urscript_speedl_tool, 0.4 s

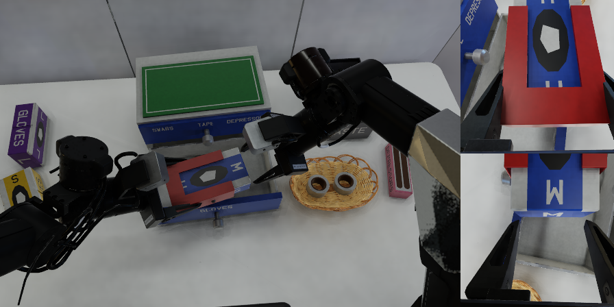R 41 533 266, -65 75 -12, -33 -14 93, 60. L -72 534 227, 82 45 35, 32 15 -94, 76. Camera 686, 0 88 47, 100 0 0

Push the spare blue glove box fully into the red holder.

speedl(in_tool([0.000, 0.002, 0.001, -0.01, 0.00, -0.01]), a=5) # right
rq_move(151) # right
speedl(in_tool([0.000, 0.000, 0.000, 0.00, 0.00, 0.00]), a=5) # left
rq_move(87) # left
